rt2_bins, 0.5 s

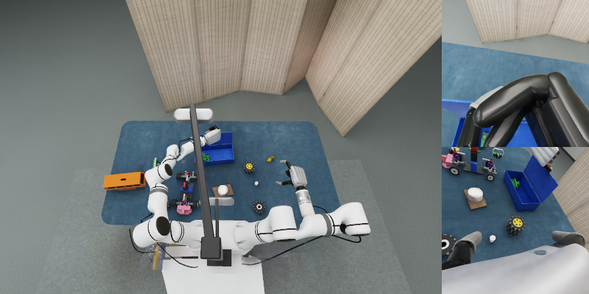R 308 -322 244, 42 72 -55, 90 -27 34, 98, tips -5 66 147, -11 154 152, -14 79 81, -30 80 71, -46 83 61. L 616 43 185, 73 11 -67, 15 -99 0, 26, tips 0 91 123, 21 117 147, 18 80 81, 34 81 71, 54 79 71. Camera -100 -13 1288, 48 0 -88, -2 -100 -1

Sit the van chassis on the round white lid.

0 128 128 128 128 128 128 0 128 128 128 128 128 128 128 128 128 128 128 128 128 128 128 119 126 134 128 128 128 126 129 125 133 128 134 129 128 128 128 128 128 128 128 128 128
